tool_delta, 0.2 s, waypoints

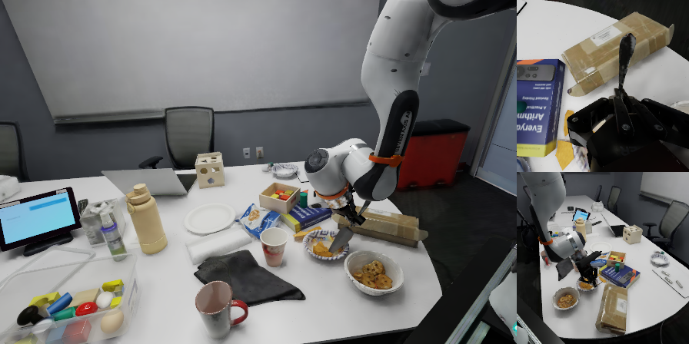R 283 531 698, 46 82 34, 48 9 -87, 7. Camera 630, -3 42 91, 100 7 0

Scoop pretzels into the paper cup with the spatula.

R492505511500481500494
